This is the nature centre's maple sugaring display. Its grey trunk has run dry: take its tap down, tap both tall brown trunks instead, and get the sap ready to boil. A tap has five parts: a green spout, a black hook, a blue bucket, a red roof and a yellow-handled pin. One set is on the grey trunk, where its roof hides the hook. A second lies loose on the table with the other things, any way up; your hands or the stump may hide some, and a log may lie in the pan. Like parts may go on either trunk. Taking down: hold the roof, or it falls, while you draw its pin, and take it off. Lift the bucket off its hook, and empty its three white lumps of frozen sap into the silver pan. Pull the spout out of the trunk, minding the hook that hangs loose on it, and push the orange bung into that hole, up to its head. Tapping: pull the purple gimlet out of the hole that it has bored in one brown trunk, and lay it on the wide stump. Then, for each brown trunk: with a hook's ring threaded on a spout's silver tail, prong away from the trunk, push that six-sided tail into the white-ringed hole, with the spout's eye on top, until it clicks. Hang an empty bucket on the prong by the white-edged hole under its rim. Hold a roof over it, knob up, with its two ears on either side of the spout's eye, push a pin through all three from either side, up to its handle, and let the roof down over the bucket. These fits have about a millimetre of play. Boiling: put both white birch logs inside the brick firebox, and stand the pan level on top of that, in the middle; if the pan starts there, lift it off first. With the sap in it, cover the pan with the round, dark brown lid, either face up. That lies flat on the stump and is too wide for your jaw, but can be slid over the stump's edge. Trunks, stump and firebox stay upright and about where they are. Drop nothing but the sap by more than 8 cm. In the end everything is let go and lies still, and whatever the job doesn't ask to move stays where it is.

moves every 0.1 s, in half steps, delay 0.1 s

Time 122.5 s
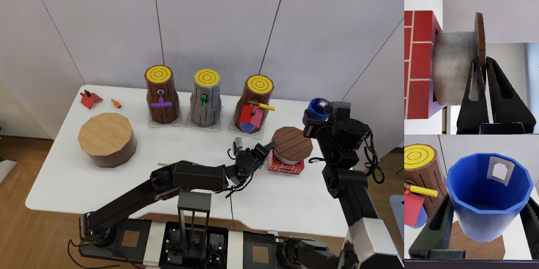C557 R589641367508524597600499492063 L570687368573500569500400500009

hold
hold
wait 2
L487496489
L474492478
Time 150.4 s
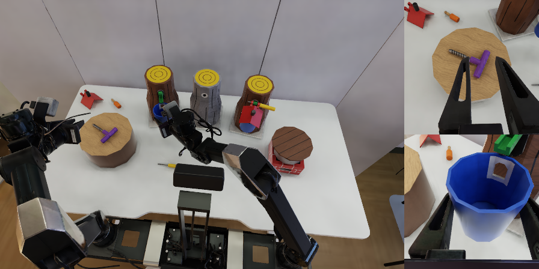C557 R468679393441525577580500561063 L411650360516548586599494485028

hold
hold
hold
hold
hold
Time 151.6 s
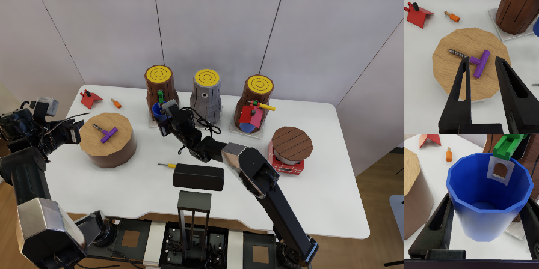C557 R467679394441525577579500561063 L411650360516548586599494485028

R501502516
R501500512
R501498512
R501498512
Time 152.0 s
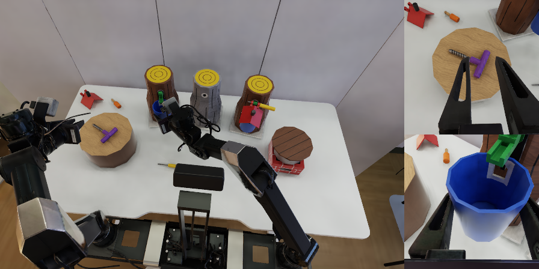C557 R467680397441525577579500561063 L411650360516548586599494485028

R499498514
R499500514
R501500514
R501506508
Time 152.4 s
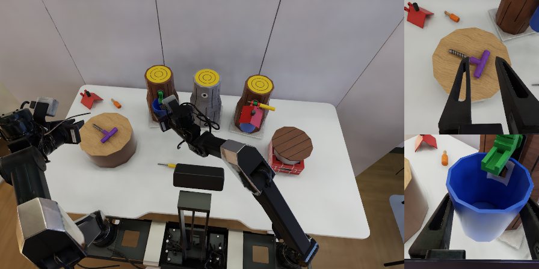C557 R467680399441525577579500561063 L411650360516548586599494485028

R502510504
R500512500
R502514500
R502516500
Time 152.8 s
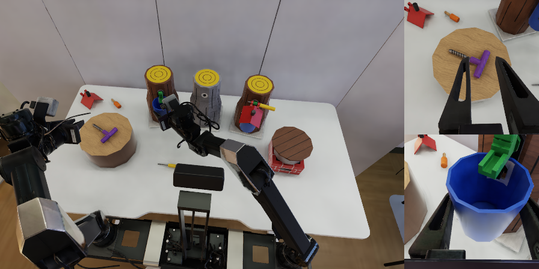C557 R467680400441524577579500561063 L411650360516548586599494485028

R502514498
R502508498
R502506500
R502506500
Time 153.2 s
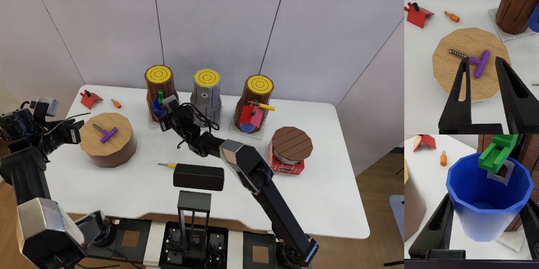C557 R467681400441524577579500561063 L411650360516548586599494485028

R502506500
R502504500
hold
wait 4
R500502500500500500522
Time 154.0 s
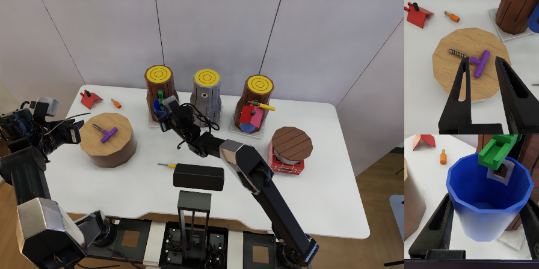C557 R467682400441525577579500561063 L411650360516548586599494485028

R500500500500500500522
R500500500500500500518
hold
hold
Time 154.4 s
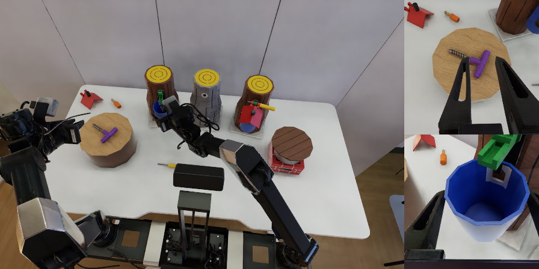C557 R467682400441525577579500561083 L411650360516548586599494485028

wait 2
R509494487 L501512516498492500500
R516488477 L501522534496486498500
R525480464 L511538555492484499500
R531474457 L510550569490478499500
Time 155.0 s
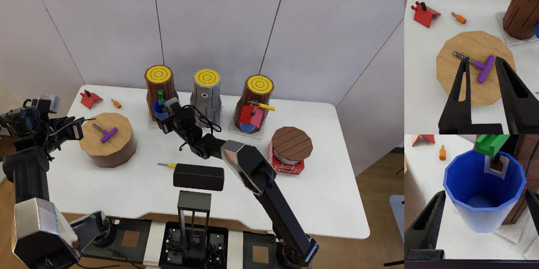C557 R469682397441526577579499561083 L410652364508549587600494495028

R536480449 L515564589488476497507
R540482447 L516574601484470497507
R530486455 L517580609482468497506
R521486468 L517582613482468497500
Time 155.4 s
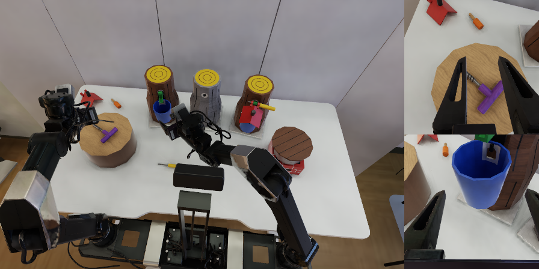C557 R476678388441525577579499561083 L410662381488555583598492520034

R511494483 L515582613482466497505
R505498492 L515580613482466497500
L513582613480466498500
L513586613480464500500
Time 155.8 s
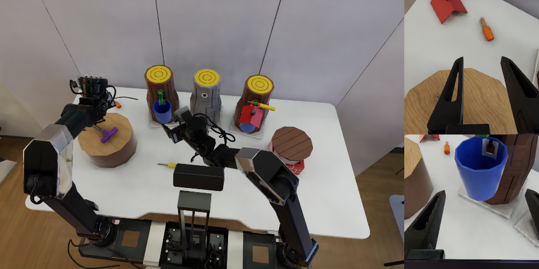C557 R478677385441526577579499561083 L410674402469562572588492546039

L514586615480464500500
R500496498 L513588613480464500500
L511594587486474499500
L511604561490486501500
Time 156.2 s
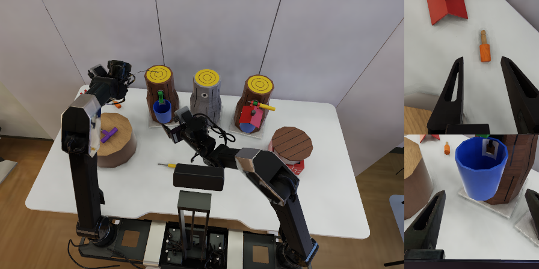C557 R478677385441525577579499561083 L411687422453569555573495568039

L508588525492494501500
L506560505
L506524498
L506506498
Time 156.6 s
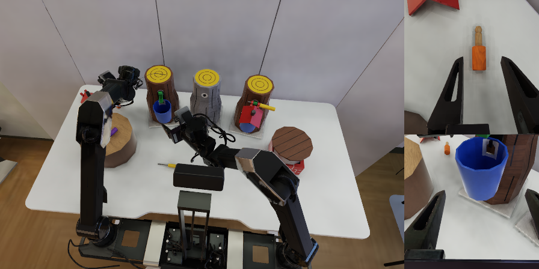C557 R478677385441525577579499561083 L411702428451571549569498572039

L506498500
L506496500
L506496500
L506496500
L504498500
hold
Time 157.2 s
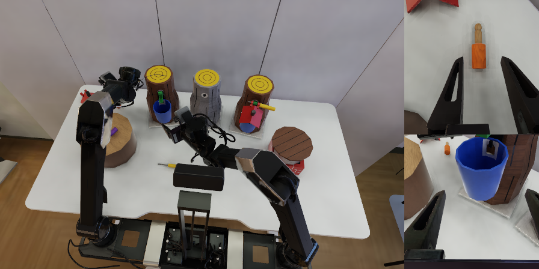C557 R478677385441525577579499561083 L412702427451571550570498572039

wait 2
L496516502
L494532502
L492546503498500498500
L490550503500500498500
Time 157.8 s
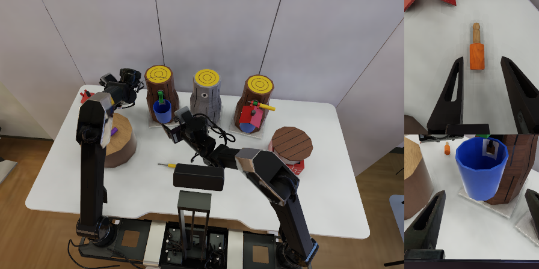C557 R478677385441525577579499561083 L412704428451571551570497572039

L488546503
L488542501
L490534503
L490530503
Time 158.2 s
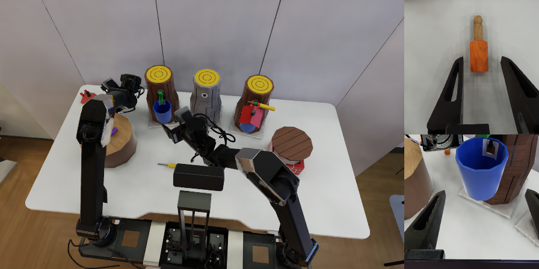C557 R478677385441525577579499561083 L411711429451570552570495572039

L490522501498500498461
L492512499498500498461
L492506499498498500476
L492506499498498500482
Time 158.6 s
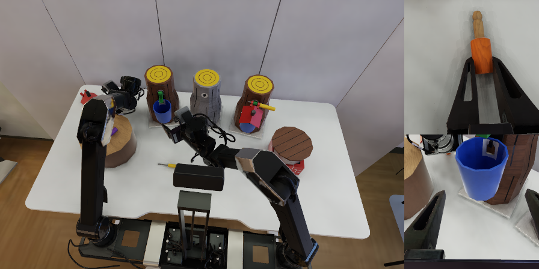C557 R478677385441525577579499561083 L411714429452571552570495571019

L494504500498500500482
L494504500498500500482
L494488500
L496472498
L498454500
L500442504
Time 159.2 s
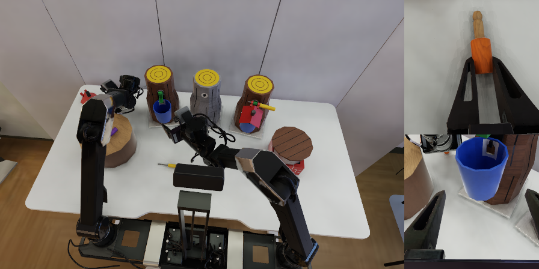C557 R478677385441525577579499561083 L410713428451572549570498572019

L500444504
L500452504
L500472502
L500486502
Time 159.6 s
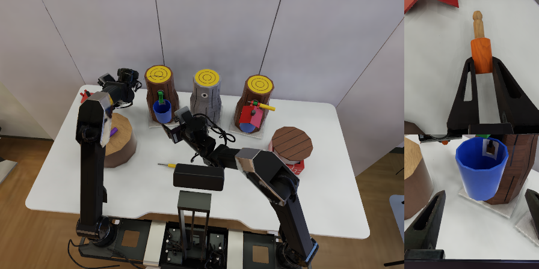C557 R478677385441525577579499561083 L410705429451572550570497572019

L500492502
L500494500
L500494500
L500494500
L500494502
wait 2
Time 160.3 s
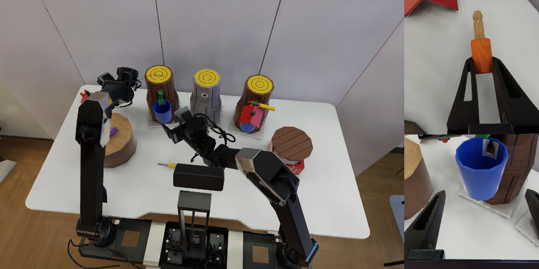C557 R478677385441525577579499561083 L410704429452572550570497572019

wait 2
R526494494498504500500 L509486489500506500490
R551488486498508500500 L516472481498510502490
R572480478496512500500 L527438464498518502490
R580478475496514500500 L538416453496528502490
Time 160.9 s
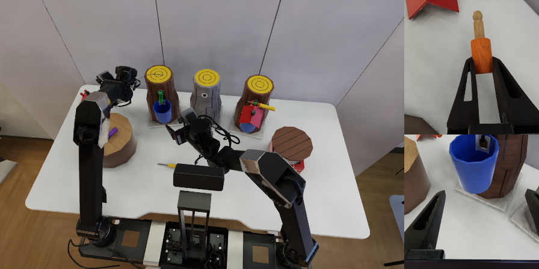C557 R484676383444526578581500558083 L411700427453572552573498568019

R598478468494516500500 L547392442496532502490
R613476461492518501500 L549378438498534502490
R623472458494518498500 L549376438498536502490
R625468456494518498500 L549372436498534502490
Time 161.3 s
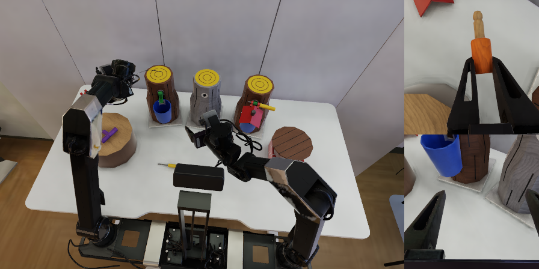C557 R503671376453529583587503549083 L419682416464574556587504550019

R625472456492520499500 L557380433498534498490
R625470456492522501500 L565390434500536496490
R623470456494520500500 L581414433501534490490
R625470456494520498500 L597434434501532486490
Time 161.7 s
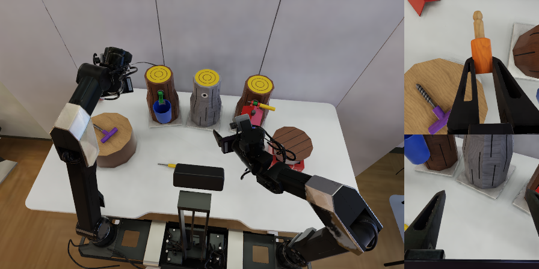C557 R527665368464534587593505536083 L430661402479577561596504528019

R625468456494520500500 L613460433500530480490
R623462456494520500500 L621476436504528474490
R623464456494520500500 L623494434504526472490
R623462456496520500500 L623502432504524470490
